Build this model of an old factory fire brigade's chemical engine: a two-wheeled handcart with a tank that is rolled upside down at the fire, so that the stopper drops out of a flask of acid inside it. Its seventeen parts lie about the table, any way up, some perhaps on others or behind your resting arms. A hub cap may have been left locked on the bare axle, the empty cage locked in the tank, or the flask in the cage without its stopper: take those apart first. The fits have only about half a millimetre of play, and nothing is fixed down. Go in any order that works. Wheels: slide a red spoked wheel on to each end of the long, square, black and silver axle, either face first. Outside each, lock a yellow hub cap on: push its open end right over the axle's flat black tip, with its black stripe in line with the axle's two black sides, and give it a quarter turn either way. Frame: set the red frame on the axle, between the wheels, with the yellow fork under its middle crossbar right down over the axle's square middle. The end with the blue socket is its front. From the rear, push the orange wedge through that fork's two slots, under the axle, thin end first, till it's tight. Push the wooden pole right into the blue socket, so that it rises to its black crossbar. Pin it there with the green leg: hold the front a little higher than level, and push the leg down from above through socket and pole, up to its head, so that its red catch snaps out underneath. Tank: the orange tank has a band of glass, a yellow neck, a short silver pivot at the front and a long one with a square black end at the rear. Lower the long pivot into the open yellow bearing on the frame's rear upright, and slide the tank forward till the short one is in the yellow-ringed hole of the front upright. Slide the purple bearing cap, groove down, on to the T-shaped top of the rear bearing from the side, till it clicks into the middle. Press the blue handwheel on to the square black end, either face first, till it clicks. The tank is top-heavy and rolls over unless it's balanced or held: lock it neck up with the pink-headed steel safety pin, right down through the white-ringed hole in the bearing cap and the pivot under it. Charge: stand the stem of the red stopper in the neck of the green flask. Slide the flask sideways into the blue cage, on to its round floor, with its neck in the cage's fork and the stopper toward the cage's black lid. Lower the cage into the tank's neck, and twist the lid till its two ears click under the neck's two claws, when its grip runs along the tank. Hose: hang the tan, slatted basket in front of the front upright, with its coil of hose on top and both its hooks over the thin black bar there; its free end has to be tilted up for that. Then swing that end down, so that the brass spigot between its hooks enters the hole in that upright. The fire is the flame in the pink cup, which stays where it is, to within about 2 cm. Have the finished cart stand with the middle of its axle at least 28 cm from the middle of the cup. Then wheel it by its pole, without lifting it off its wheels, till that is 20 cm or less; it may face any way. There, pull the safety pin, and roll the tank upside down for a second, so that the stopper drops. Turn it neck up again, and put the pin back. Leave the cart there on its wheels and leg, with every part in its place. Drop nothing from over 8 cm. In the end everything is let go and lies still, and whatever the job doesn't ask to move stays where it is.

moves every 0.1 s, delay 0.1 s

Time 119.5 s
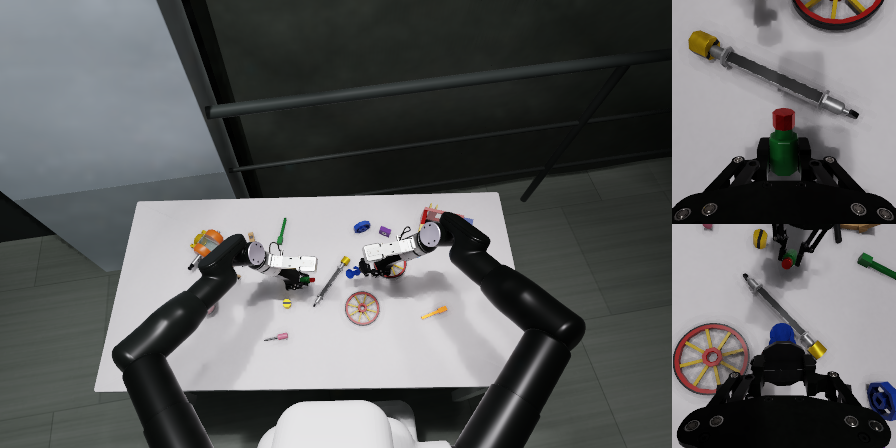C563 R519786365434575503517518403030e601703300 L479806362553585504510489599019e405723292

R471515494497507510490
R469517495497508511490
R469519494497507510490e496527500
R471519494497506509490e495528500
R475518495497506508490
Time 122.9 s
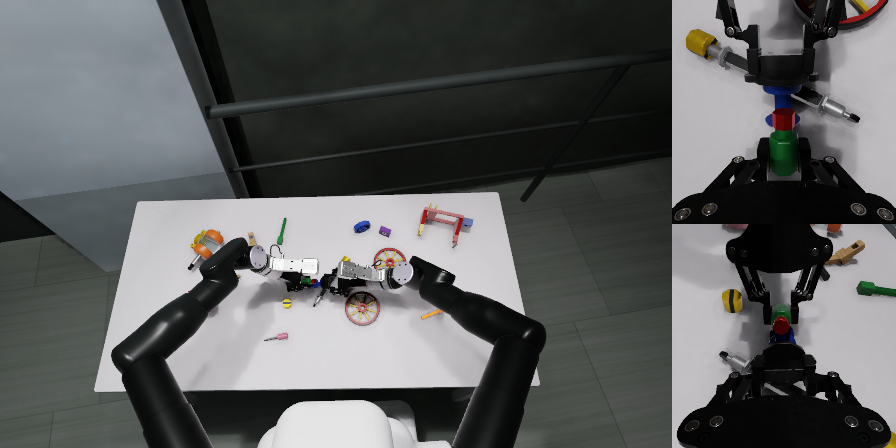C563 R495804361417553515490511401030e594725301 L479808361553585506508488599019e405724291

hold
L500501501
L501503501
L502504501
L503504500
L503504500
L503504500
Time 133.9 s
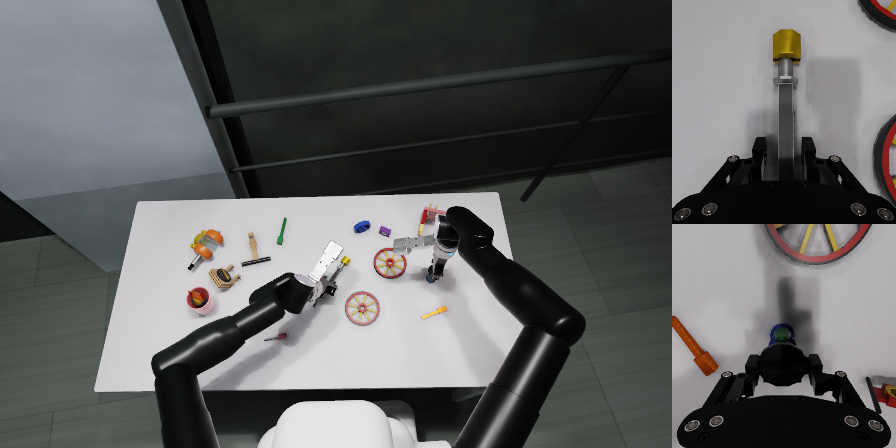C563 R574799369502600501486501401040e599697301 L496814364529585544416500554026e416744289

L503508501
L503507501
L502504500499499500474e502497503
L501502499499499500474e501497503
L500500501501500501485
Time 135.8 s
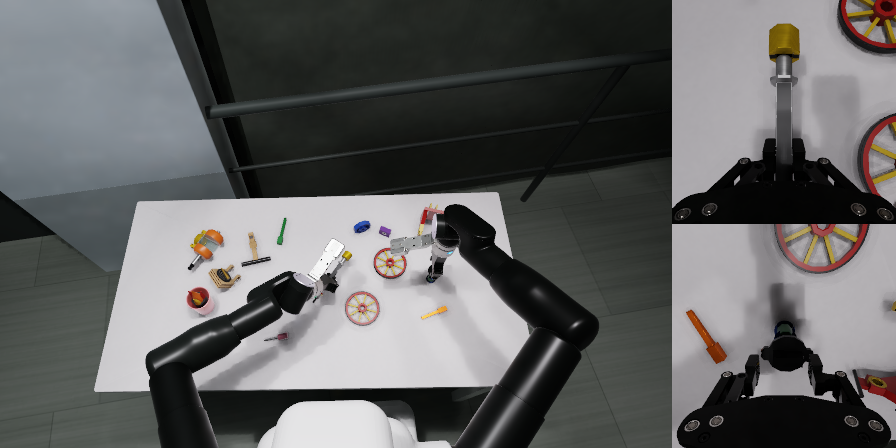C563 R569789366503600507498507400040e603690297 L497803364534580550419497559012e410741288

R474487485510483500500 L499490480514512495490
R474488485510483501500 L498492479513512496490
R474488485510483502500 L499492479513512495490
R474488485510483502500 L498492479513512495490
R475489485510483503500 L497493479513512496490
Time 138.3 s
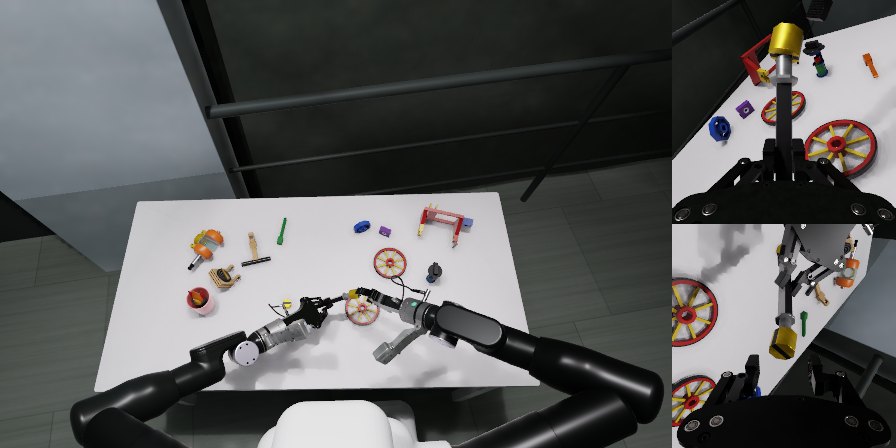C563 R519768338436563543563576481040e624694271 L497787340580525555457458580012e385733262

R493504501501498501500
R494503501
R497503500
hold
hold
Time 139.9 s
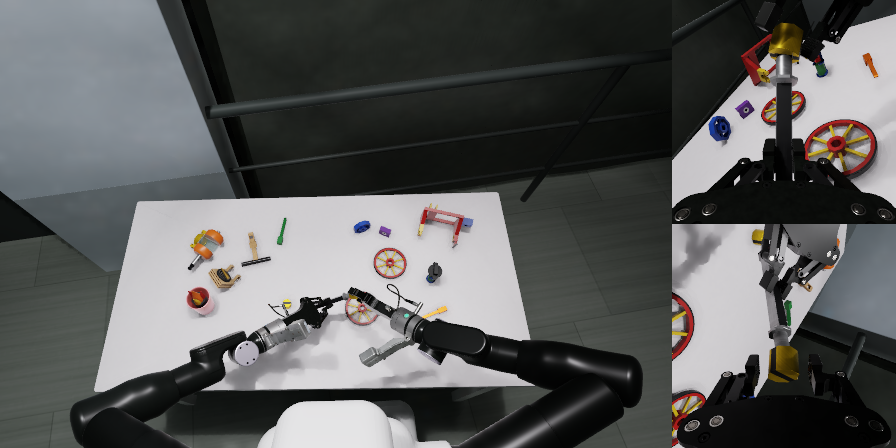C563 R514773341434550556550585483040e621699277 L497787340580525555457458580012e385733262

R495503503
R497502502500500500469
R499500501500500500469
R500500500499500500479
R500500500500500500485
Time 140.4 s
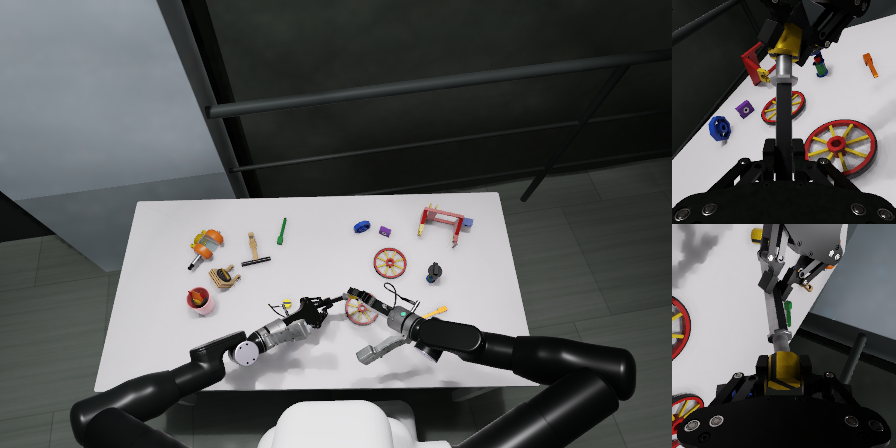C563 R513774342434551555550585482025e620700280 L497787340580525555457458580012e385733262

R500499500500500500485
R500499500500500500486
hold
hold
hold
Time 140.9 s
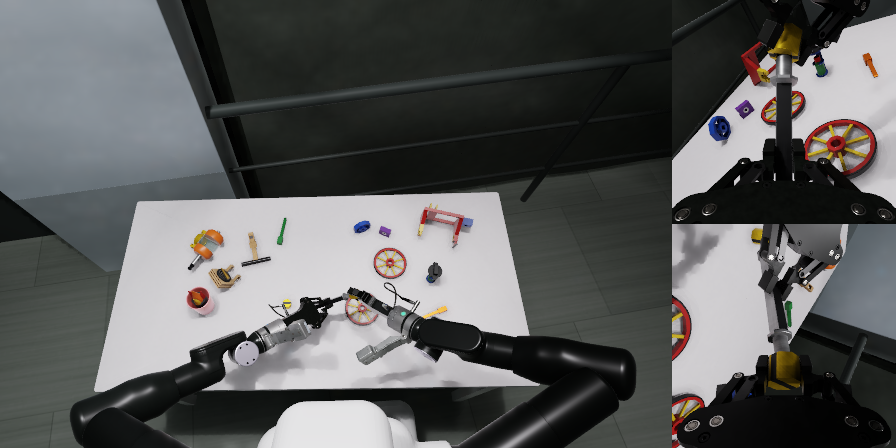C563 R513774342434551555550585482025e620699280 L497787340580525555457458580012e385733262

hold
R500500500493503499490
R500500500486506498490
R499498501485507497490
R498498502486507497490
R498499502485507498490
R498499502485507498490
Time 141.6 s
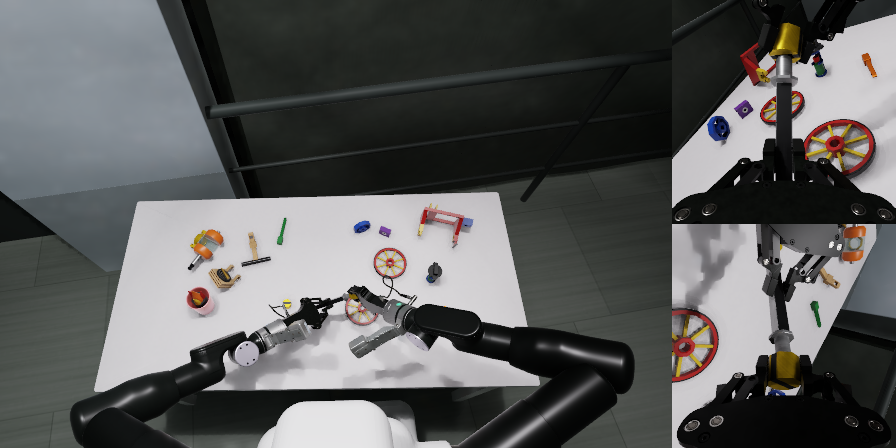C563 R513775342444568546549573453025e617696283 L497787339580525555458458580012e385733262

R498498502486507497490
R498498502485507497490
R498498502485506498490
R498499502485506498490
R498499502485507497490
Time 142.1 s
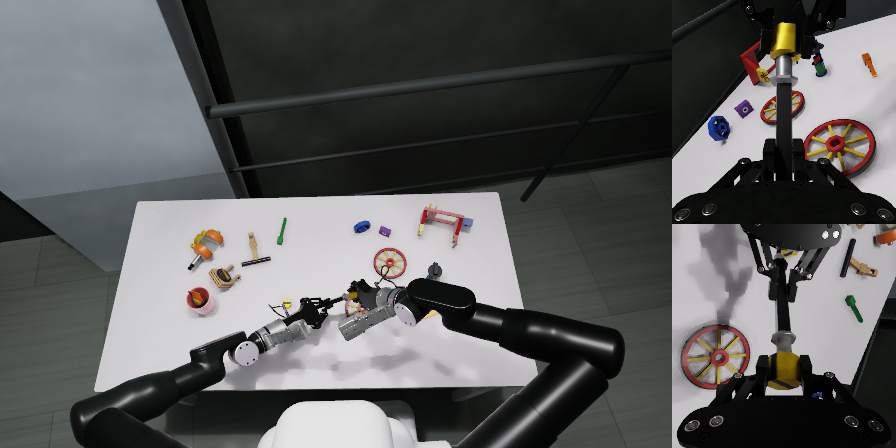C563 R513775341453582531545553428025e612694289 L497787339580525555458458580012e385733262

R498499502485507497490
R498499502486509498490e490503512
R498499502487510499490e491505511
R498500501487511499490
R499501501487511499490
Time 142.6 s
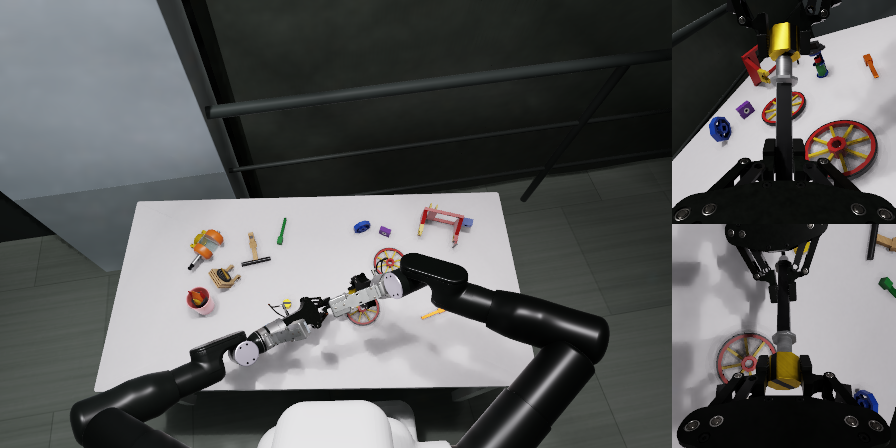C563 R513774342460590516532530410025e607693294 L497786340580524555457458580012e385733262

R498501501486511499490
R499501501486511499490
R499501501487511499490
R499501500487511499490
R499501500486511499490
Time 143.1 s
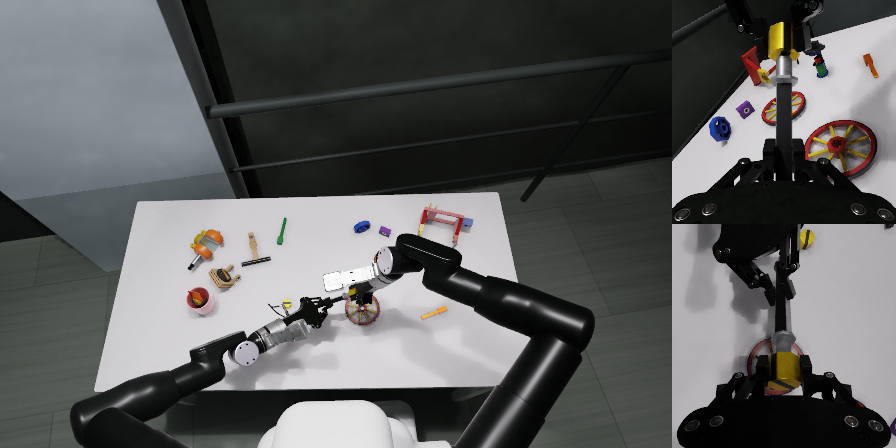C563 R513774342464593500513505401025e602694299 L497786340580525555457458580012e385733262

R498501500486511499490
R498501501486511499490
R499501501486511499490
R499501501492506499490
R499501501
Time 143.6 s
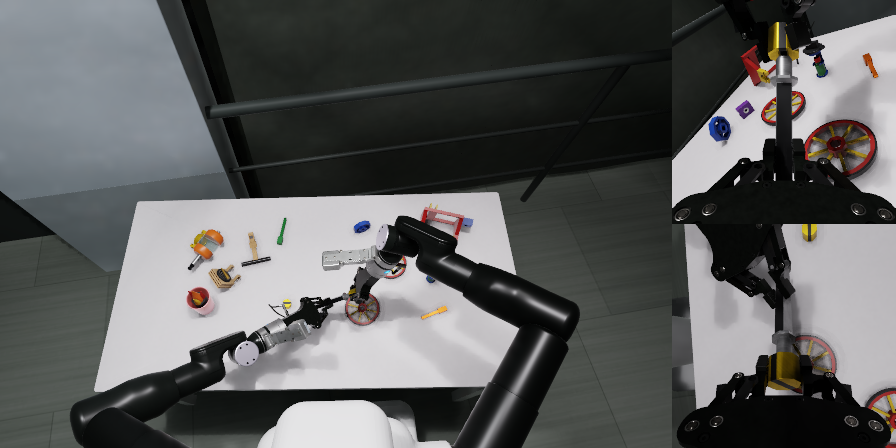C563 R513774341465593486495483402025e597695302 L497787340580525555457458580012e385733262

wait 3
R500500501
R501498501
R504497501
R505495501
R507494502
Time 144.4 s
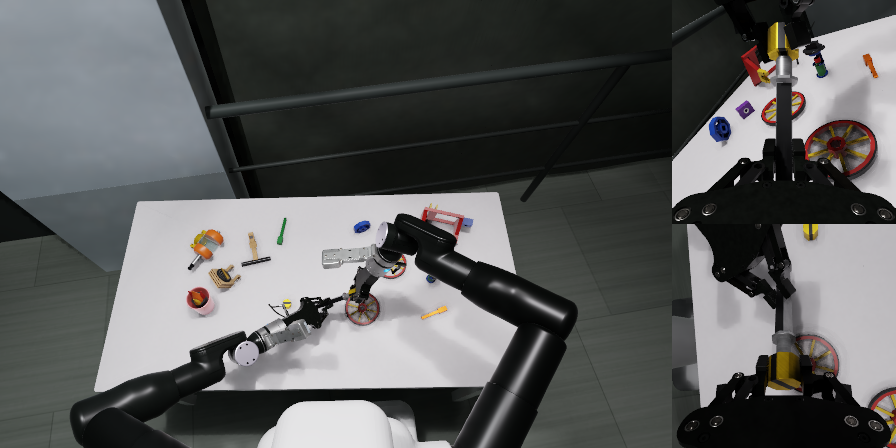C563 R513774341465592485496482402025e596694303 L498786340580524555458458580012e385733262

R508494503 L499502501
R500500500500500500490 L497503501
R500500500 L496504502
L496505501
L497504501
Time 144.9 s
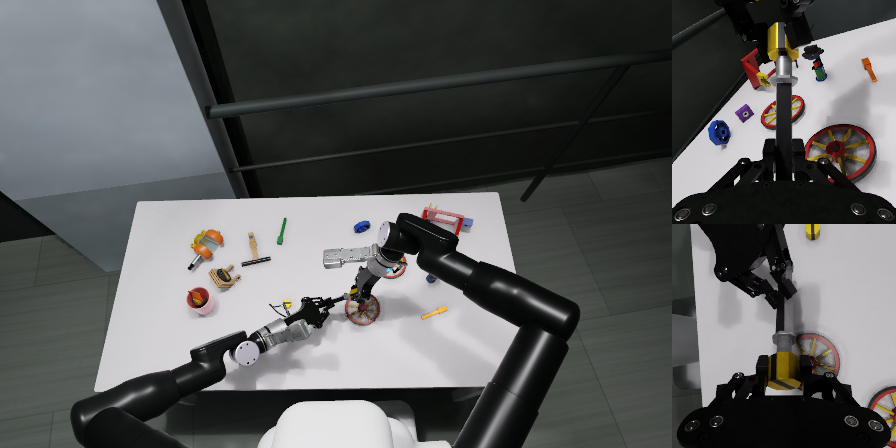C563 R514773341465592484496482402025e597694302 L498786339580524555458458580012e385734263

L497503501
R502498500495504500490 L497503501
R503498500491508499490 L497504501
R502499502494506499490 L496504502
R502500502 L495505502
R501500502 L495505502
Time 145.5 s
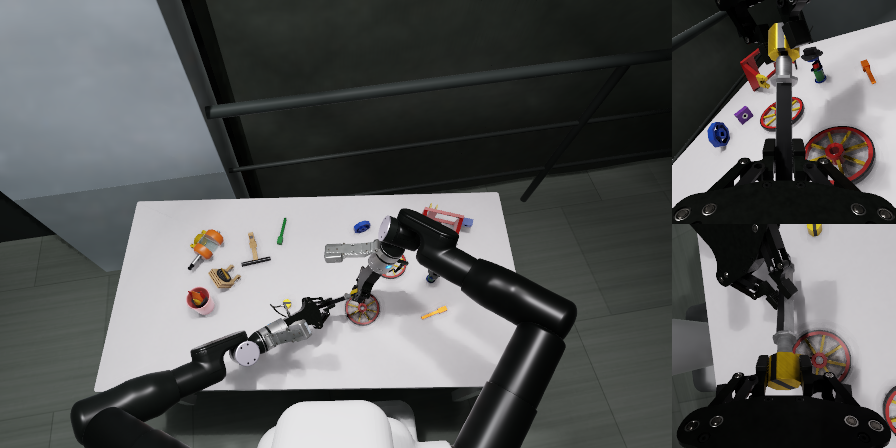C563 R514773340465591479490474404025e596694303 L498785339581523554458458580012e385734263

R501499502 L496505502
R502499502 L496505502
R502500502 L496505502
R501500502 L496505502
R501499502 L496505502
R501499502504497501490 L496505502
R501499502509493501490 L496505502
R502499501512491501490 L496504502
R502498501512491501490 L496504501
R502498501506495500490 L496504501
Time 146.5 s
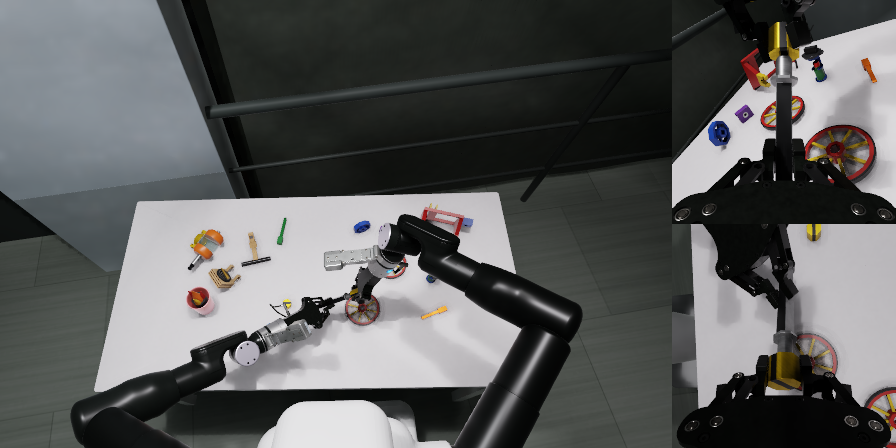C563 R514773341465593488502488401025e598694302 L498785339580524555458458580012e385734263

R502498501 L496504501
R501499501 L496504502
R501499502 L496504502
R501499502 L496505502
R501499502 L496505502
R501499502 L496504502
R501499501 L496504502
R501499501496504500490 L496505502
R501499501492508499490 L496505502
R501500502489510499490 L495505502
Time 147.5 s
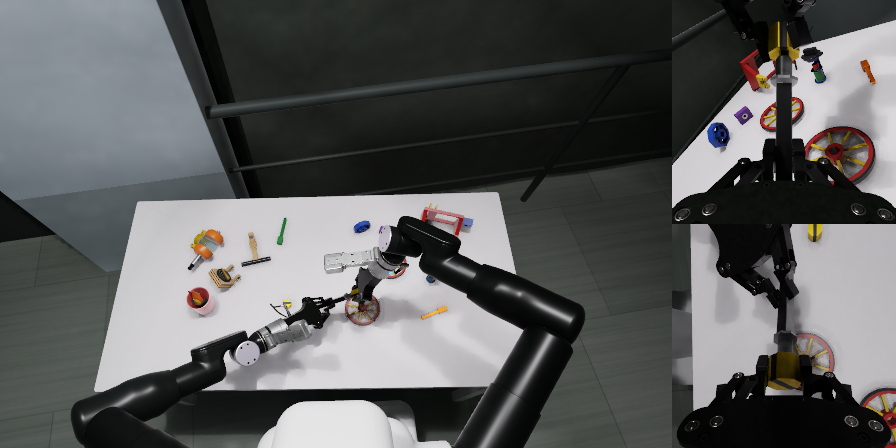C563 R514773340465592485498483401025e598693302 L499785339581523554458458581012e385734263

R501500502489510499490 L495505502
R501501502489510499490 L495505502
R501501502489509499490 L495505502
R501501502494505499490 L495506502
R501501502 L494506502
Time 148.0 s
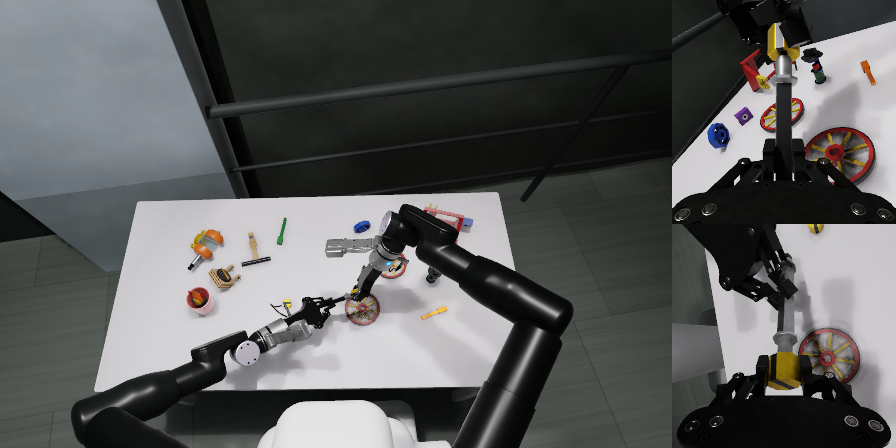C563 R514772340464590474484466407025e594694304 L499785339581523554458458580012e385734263

R501501502 L495505502
L495505502
L495505502
L495505502
L495505502
L495505502
R501501501506496501490 L495505502
R501500501512491501490 L495505502
R502499500515489501490 L496504501
R501499501515488501490 L496504501
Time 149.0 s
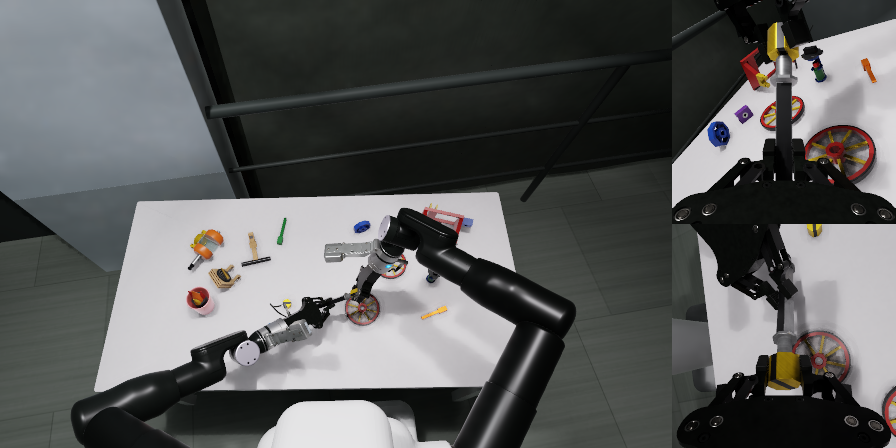C563 R514773341465592483495480402025e596694303 L498785339581524554458458580012e385734263

R501499500515488501490 L496504501
R501498500515488501490 L496504501
R502498500509494501490 L496504501
L496504501
L496505502
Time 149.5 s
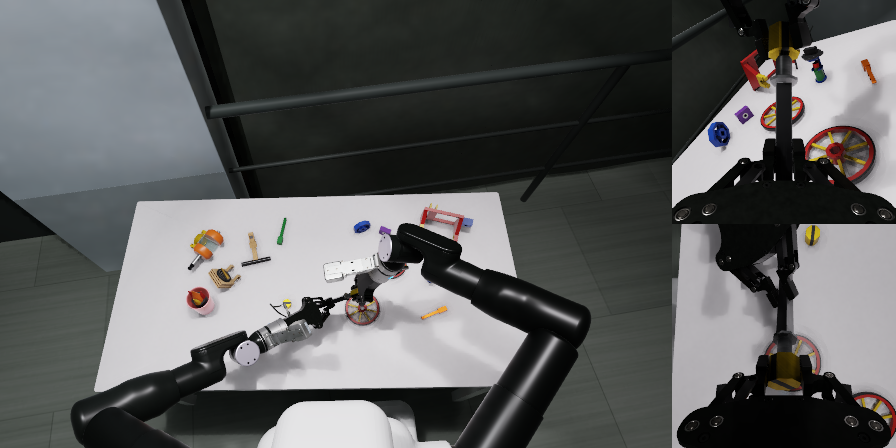C563 R514773341465593495510498400025e600693300 L499785339581523554458458580012e385734263

L495505502
L495505502
L495505502
L495505502
L495505502
R501500501495504500490 L495505502
R501500501490508499490 L495505502
R501501502489509499490 L495505502
R501501502489509499490 L495505502
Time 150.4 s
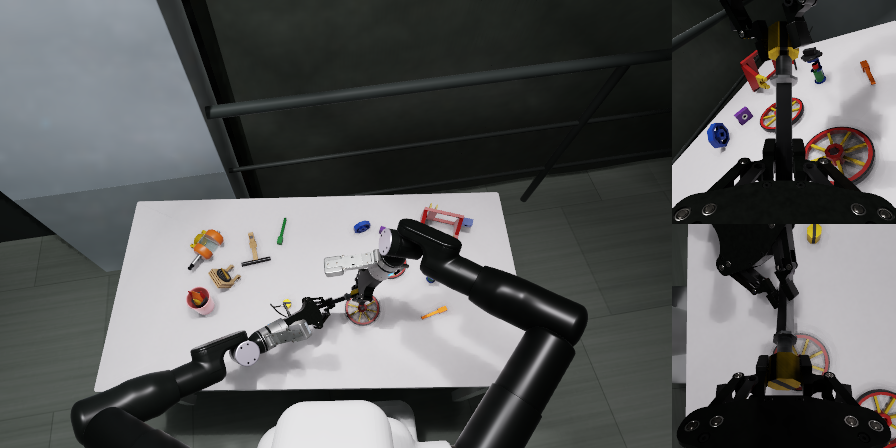C563 R515772341465593488501487401025e599693301 L498786339580524555458458580012e385734263

R499501501494506500490 L497503501
R498502499
R498501498
R499501497
R499501498
